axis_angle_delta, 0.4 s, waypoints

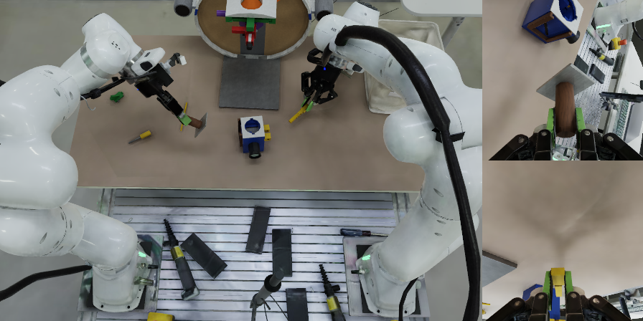R 465 -168 57, -36 36 -86, -69 -72 -1, 15. L 341 200 169, -42 -62 -67, -61 -36 71, 25. Camera -245 18 1165, 42 2 -91, 2 -100 -1

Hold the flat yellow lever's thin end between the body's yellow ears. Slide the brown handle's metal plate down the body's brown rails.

right position: -7.7 2.4 8.8; rotation: 0.12 -0.16 -0.98 26.4; gripper: 0.0
left position: 0.5 -8.0 0.1; rotation: -0.92 -0.29 0.27 26.7; gripper: 0.0
